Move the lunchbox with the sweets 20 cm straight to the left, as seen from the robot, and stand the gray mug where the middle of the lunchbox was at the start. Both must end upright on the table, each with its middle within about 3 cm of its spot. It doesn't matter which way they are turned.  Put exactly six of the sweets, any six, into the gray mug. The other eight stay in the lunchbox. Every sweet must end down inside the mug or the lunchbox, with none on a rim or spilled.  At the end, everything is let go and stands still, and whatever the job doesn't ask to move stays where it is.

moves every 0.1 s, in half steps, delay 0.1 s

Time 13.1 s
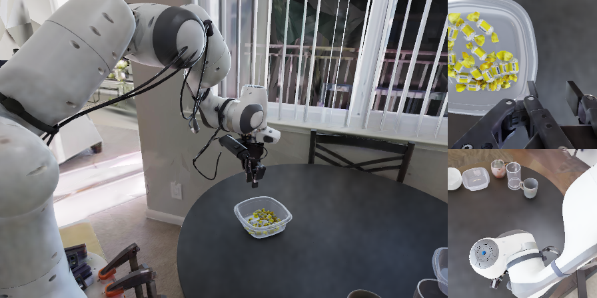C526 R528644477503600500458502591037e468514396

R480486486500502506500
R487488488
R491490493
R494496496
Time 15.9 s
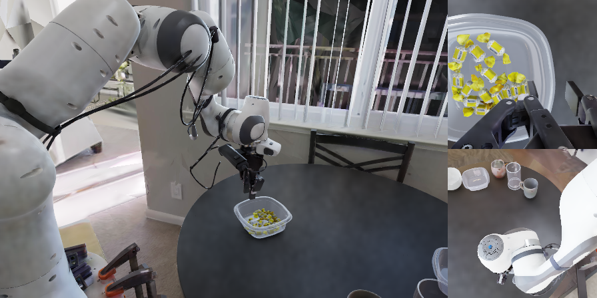C526 R526652470498600498459501591037e471516395

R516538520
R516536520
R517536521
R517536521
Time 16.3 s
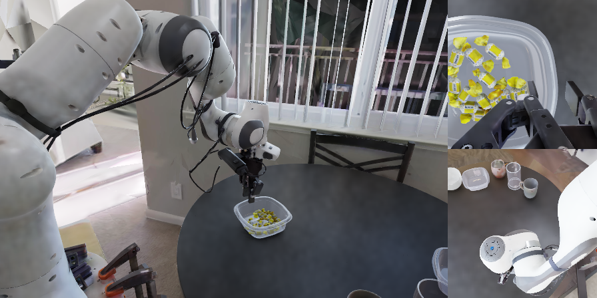C526 R525655469497600498459501591037e471518395

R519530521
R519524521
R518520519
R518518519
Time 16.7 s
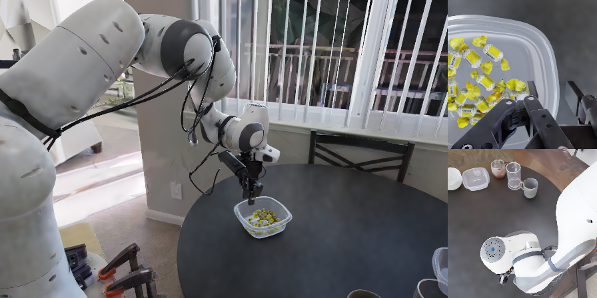C526 R525657469497600498459500591037e472519396

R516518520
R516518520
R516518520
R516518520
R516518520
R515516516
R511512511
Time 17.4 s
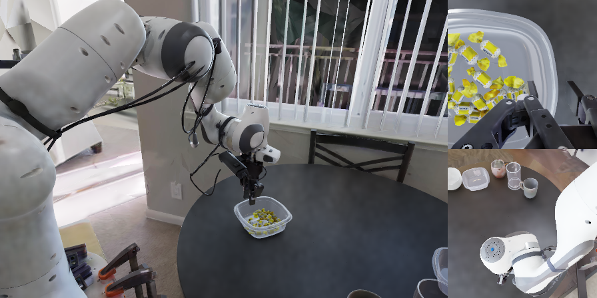C526 R526658471498600500459500591037e472521396

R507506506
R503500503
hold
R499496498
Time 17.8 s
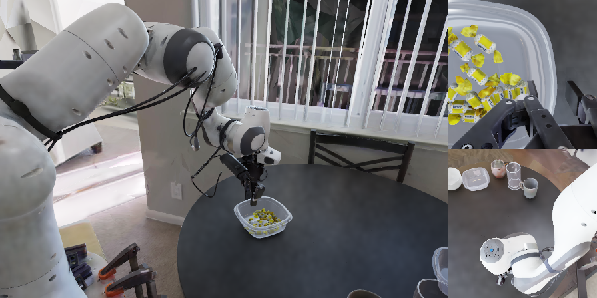C526 R527660472499600501459499591037e473523397

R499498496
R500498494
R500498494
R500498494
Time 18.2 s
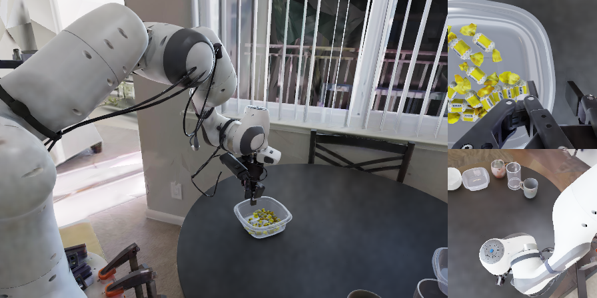C526 R527660473499600501459499591037e472523397

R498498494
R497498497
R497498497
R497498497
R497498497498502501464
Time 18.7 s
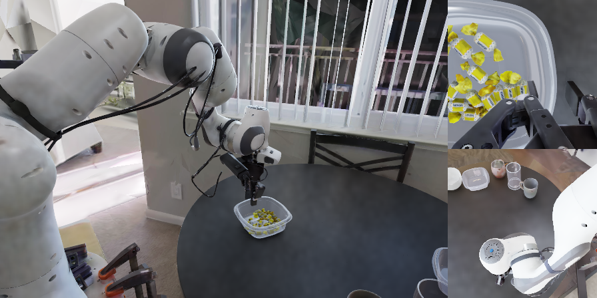C526 R528660472499600501459499591037e472523397

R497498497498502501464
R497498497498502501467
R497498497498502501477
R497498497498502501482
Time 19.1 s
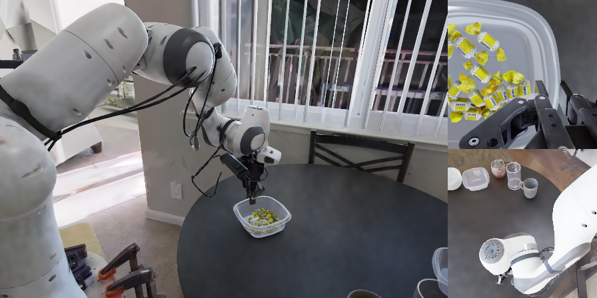C526 R528660472500600500459499591018e472523397

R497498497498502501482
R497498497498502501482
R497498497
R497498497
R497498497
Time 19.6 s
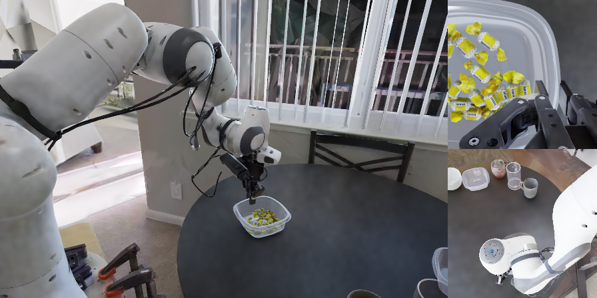C526 R528660472500600500459500591018e472523397

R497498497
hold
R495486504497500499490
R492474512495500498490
